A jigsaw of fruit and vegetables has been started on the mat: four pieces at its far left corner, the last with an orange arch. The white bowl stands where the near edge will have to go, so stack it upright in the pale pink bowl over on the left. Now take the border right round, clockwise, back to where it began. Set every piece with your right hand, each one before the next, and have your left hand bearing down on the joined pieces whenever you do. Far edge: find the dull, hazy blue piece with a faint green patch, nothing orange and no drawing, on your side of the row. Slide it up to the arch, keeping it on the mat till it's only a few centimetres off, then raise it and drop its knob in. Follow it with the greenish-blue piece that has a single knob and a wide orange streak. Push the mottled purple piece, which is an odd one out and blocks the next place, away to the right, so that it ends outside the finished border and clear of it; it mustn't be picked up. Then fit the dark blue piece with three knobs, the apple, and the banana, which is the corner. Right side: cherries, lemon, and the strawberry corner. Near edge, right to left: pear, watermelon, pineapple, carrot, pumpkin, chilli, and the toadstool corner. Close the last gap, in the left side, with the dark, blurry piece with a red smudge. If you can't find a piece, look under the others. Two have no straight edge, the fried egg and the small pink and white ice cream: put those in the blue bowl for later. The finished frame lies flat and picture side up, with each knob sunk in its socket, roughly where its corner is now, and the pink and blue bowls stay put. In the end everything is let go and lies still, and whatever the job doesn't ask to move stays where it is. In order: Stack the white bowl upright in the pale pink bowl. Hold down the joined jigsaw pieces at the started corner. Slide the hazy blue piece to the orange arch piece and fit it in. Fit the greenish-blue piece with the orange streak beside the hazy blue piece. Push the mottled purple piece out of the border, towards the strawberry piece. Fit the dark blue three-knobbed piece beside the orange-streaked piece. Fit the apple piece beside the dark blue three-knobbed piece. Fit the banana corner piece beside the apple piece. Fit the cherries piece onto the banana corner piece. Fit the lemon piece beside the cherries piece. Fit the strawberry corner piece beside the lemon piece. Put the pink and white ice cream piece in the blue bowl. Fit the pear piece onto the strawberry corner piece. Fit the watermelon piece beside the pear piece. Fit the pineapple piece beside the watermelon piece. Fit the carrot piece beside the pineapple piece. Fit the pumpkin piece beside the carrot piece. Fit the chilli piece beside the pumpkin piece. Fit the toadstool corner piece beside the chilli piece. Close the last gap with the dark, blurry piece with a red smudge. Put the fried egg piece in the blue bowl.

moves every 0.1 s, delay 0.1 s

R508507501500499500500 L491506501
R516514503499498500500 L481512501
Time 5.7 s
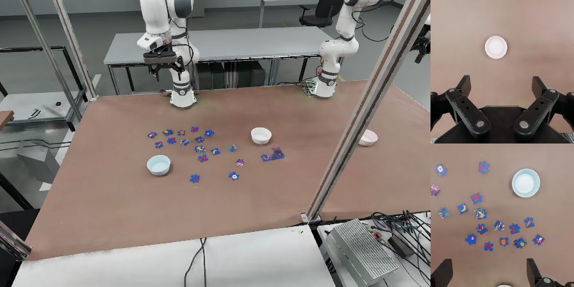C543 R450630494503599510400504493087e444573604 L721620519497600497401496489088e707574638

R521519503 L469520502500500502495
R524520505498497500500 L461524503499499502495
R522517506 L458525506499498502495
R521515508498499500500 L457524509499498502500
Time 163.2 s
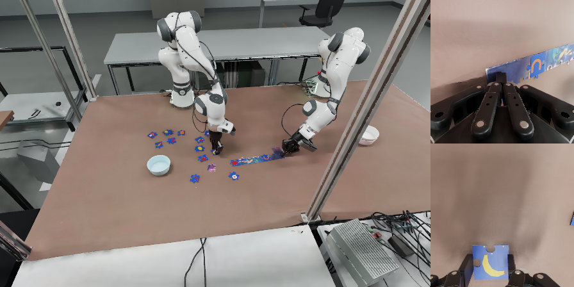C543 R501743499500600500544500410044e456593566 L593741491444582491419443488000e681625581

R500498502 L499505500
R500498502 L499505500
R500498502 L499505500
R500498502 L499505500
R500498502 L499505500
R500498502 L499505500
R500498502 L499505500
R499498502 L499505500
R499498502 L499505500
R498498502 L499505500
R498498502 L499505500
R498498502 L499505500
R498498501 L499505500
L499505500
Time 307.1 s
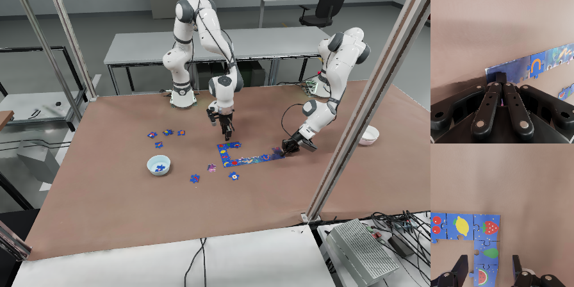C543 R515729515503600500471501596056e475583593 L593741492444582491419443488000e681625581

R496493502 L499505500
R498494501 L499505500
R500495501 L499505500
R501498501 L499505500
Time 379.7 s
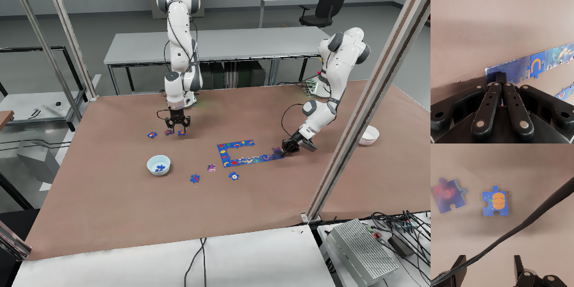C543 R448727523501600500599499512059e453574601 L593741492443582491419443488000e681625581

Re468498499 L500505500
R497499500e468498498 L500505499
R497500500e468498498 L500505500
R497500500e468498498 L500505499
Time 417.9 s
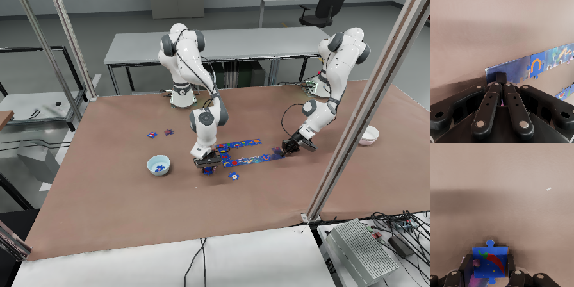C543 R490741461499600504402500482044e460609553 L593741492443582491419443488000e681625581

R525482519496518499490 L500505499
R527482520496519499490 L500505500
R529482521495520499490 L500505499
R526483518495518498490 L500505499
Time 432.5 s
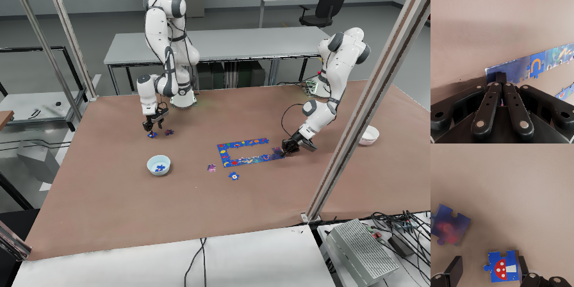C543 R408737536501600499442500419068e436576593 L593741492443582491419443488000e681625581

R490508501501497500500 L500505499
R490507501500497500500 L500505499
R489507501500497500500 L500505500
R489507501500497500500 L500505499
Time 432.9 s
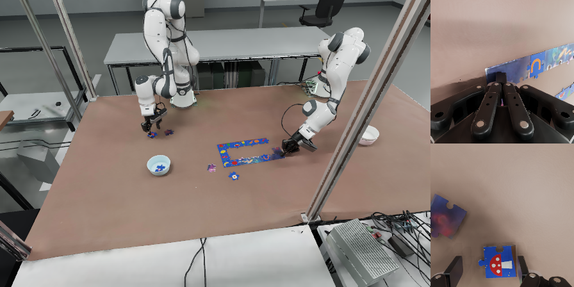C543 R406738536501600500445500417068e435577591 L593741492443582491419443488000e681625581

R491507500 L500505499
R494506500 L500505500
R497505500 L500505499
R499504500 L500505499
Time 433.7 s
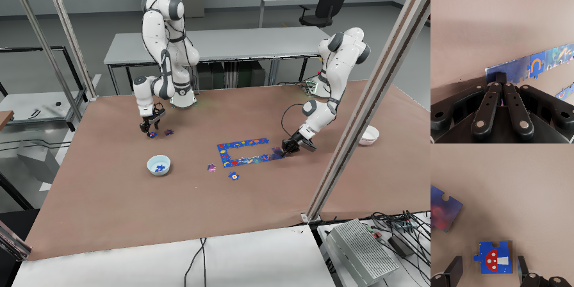C543 R403740536501600500447500415068e434578589 L593741492443582491419443488000e681625581

L500505499
L500505500
L500505499
L500505499
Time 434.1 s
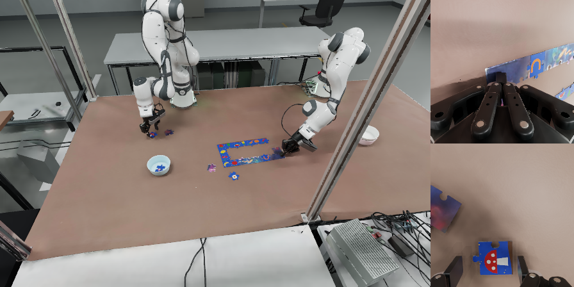C543 R403741536501600500447500415068e434578588 L593741492443582491419443488000e681625581

L500505500
L500505500
R500501500 L500505499
R500502500 L500505499
R500504500 L500505499
R500506500 L500505499
R500508501 L500505500
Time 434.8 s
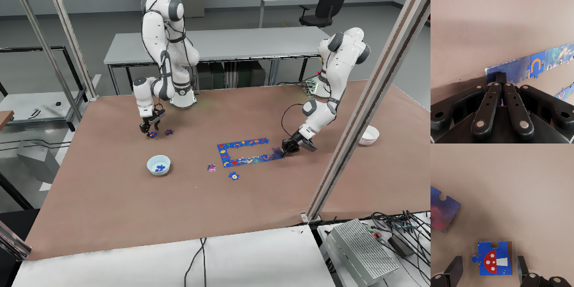C543 R403741536501600500447500415068e433579588 L593741492443582491419443488000e681625581

R499508501 L500505499
R499507500 L500505499
R499506500 L500505500
R499504499 L500505500
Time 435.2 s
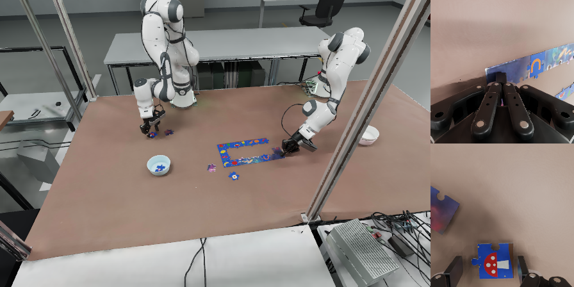C543 R403743537501600500447500415068e433579586 L593741492443582491419443488000e681625581

R499503499 L500505499
L500505499
L500505500
L500505499
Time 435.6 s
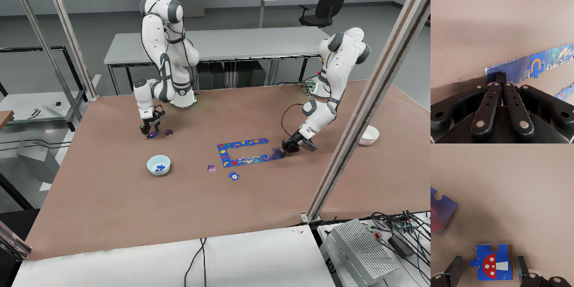C543 R403743536501600500447500415068e433580585 L593741492443582491419443488000e681625581

L500505500
L500505500
L500505499
L500505499
L500505499
R500500500500500501495 L500505499
R501500500500499501495 L500505499
R501500501500500500489 L500505500
R501500501500500500494 L500505500
R501500501500500500489 L500505500
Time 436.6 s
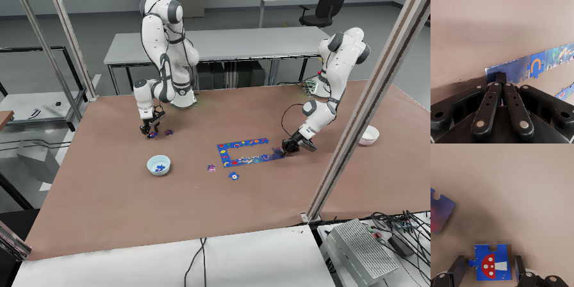C543 R403744536500600500447500415062e433580585 L593741492443582491419443488000e681625581

R501500501500499500495 L500505499
R501500501500500500487 L500505499
R501500501501500500490 L500505499
R501500501501500500490 L500505500
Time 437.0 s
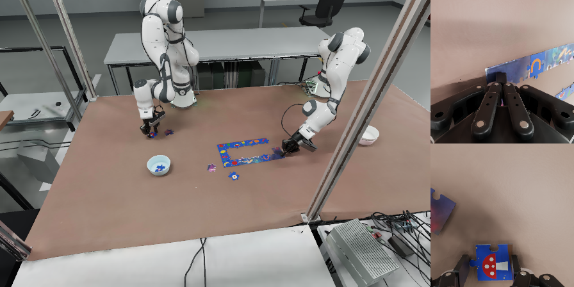C543 R403744536500600500447500415053e433580585 L593741492443582491419443488000e681625581

R501500501501500500490 L500505500
L500505499
L500505499
L500505499
L500505499
L500505499
L500505500
L500505499
L500505500
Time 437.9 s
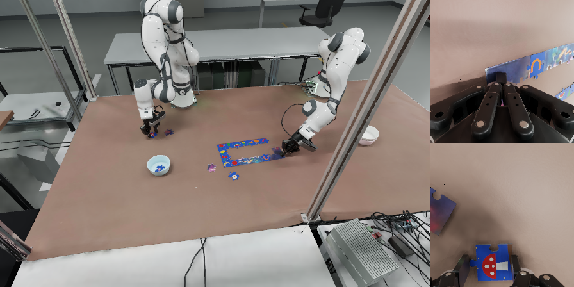C543 R403744536500600500447500415053e433580585 L593741492443582491419443488000e681625581

L500505499
R507489501500503500490 L500505499
R513479501500505500490 L500505500
R528476500500511500490 L500505500
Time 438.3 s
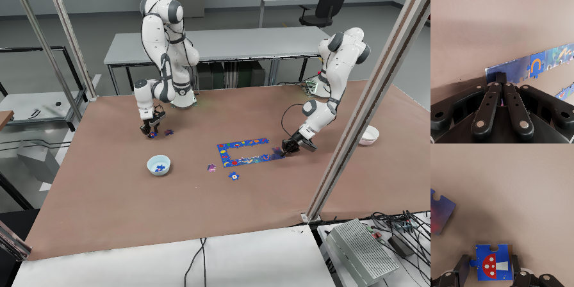C543 R403744536500600501446501416053e433580585 L593741492443582491419443488000e681625581

R541475498498515499490 L500505499
R546477499497515499490 L500505499
R550482502497516499490 L500505499
R549486504497517499490 L500505499
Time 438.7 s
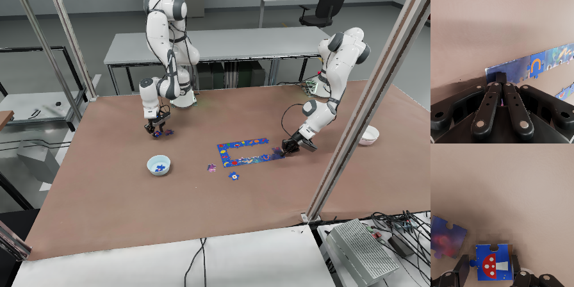C543 R411740534499600503436501423053e437578588 L593741492443582491419443488000e681625581

R545488504497517499490 L500505500
R546490503497517499490 L500505499
R548490502497518499490 L500505499
R546490501497516499490 L500505499
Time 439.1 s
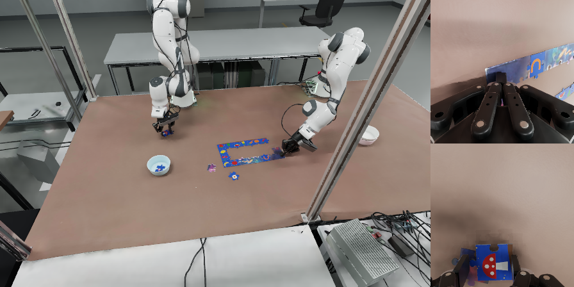C543 R426739534499600503421501438053e441576592 L593741492443582491419443488000e681625581

R548490501497517499490 L500505499
R548490501497517499490 L500505499
R545490501497516499490 L500505499
R546490501497517499490 L500505499
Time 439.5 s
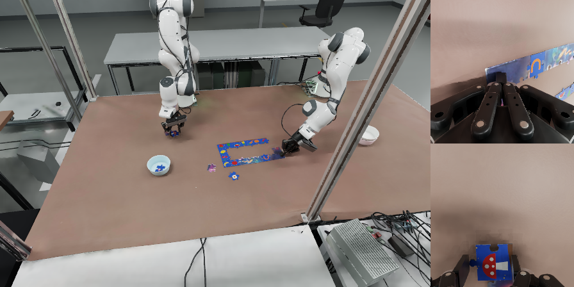C543 R438739534499600503412501452053e444576592 L593741492443582491419443488000e681625581

R547490501497518499490 L500505499
R544490501497517499490 L500505499
R546490500497517499490 L500505499
R547490498497517499490 L500505499
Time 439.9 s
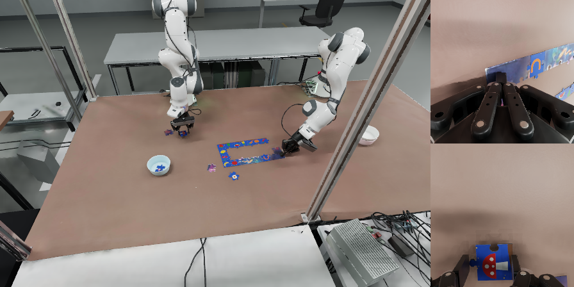C543 R453739534499600503404500472053e449576593 L593741492443582491419443488000e681625581

R544490496497516499490 L500505499
R545490495497517499490 L500505500
R547491494498518499490 L500505499
R544492495498516499490 L500505499
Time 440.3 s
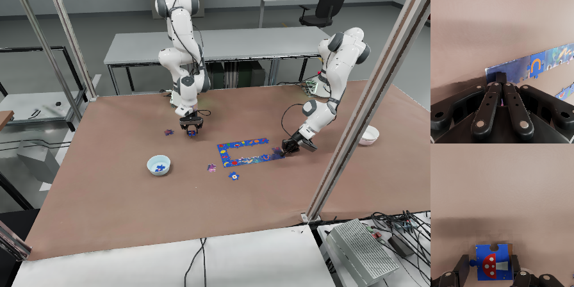C543 R465738534499600502401499487053e452576594 L593741492443582491419443488000e681625581

R546493494499516499490 L500505499
R547495494499517499490 L500505499
R544497494499517499490 L500505499
R546499494499517500490 L500505499
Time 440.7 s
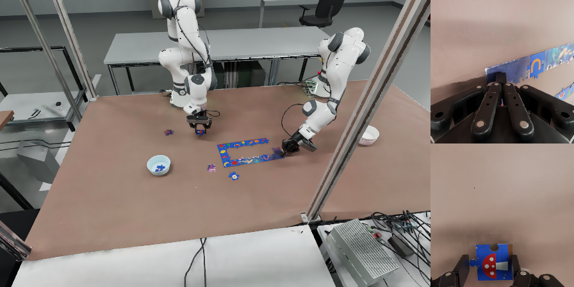C543 R480736533500600501400500508053e455576595 L593741492443582491419443488000e681625581

R547501494500518500490 L500505499
R545501494500517500490 L500505499
R547501494500517499490 L500505500
R548501494499517499490 L500505499
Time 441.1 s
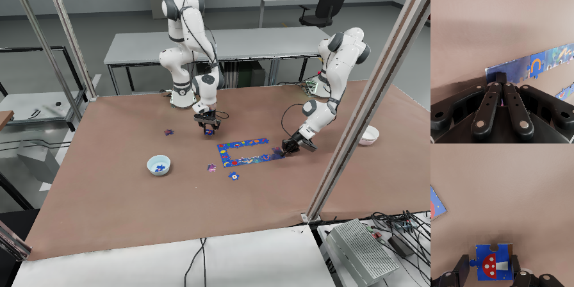C543 R493736533499600501404499527053e460578594 L593741492443582491419443488000e681625581

R545500494499516499490 L500505500
R547500494500517499490 L500505499
R549500494500518499490 L500505499
R547500494500517499490 L500505500
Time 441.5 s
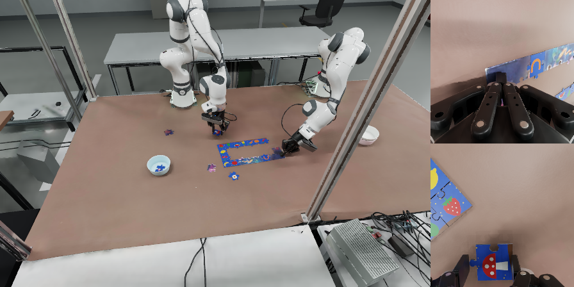C543 R506736532499600500410499544053e465579592 L593741492443582491419443488000e681625581

R548501494500517499490 L500505499
R550501494500517499490 L500505499
R546501494500516499490 L500505499
R548501494500517499490 L500505500
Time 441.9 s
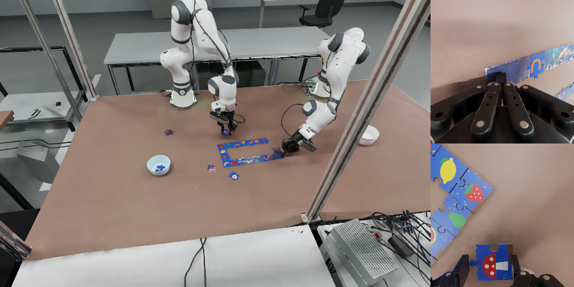C543 R519736532499600500420500560053e471582591 L593741492443582491419443488000e681625581

R549501493500518499490 L500505500
R546500493500517499490 L500505499
R548500493500518499490 L500505500
R549500493500519499490 L500505499
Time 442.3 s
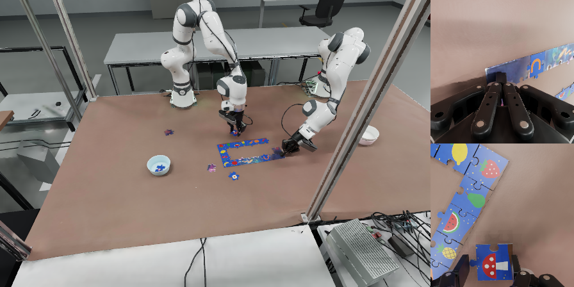C543 R532736531499600500432500573053e477585590 L593741492443582491419443488000e681625581

R546501493501518499490 L500505499
R549501494501518499490 L500505500
R551501493501518499490 L500505499
R549501494501517498490 L500505499
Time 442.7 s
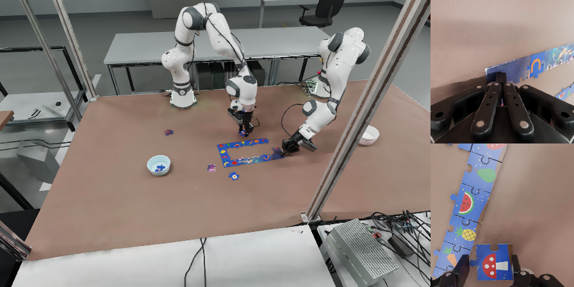C543 R543736530498600499445500584053e482588590 L593741492443582491419443488000e681625581

R551501495501518498490 L500505500
R553501495501519498490 L500505499
R550501496501518498490 L500505500
R552502494501517497490e523523493 L500505499
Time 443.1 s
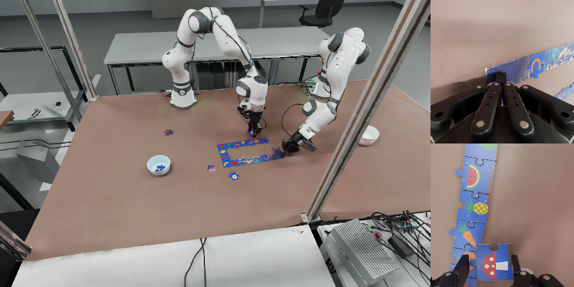C543 R558735529498600499463500593053e489593589 L593741492443582491419443488000e681625581

R553504493502515497490e523525491 L500505500
R551505492502514497490 L500505499
R541504494502510498490 L500505499
R537506495502506497490 L500505500
